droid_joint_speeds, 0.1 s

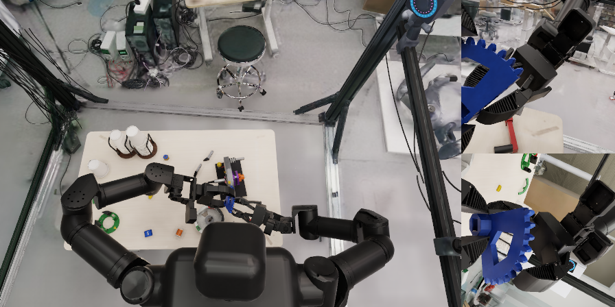R joints 132 -120 -74 -110 -7 -31 -22, 279 -2 168, 36 93 -1, 84 -32 44, 26. L joints 89 124 60 -113 -17 -30 -2, 290 -6 193, -11 -89 -44, -21 46 -86, 91. Camera 48 -5 1288, 38 0 -93, 0 -100 -1

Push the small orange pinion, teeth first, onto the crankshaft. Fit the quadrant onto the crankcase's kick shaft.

[0.00, -0.01, 0.00, -0.01, 0.00, 0.01, -0.01, 1.00, 0.00, 0.00, 0.00, 0.00, 0.01, 0.00, 0.02, 0.00]
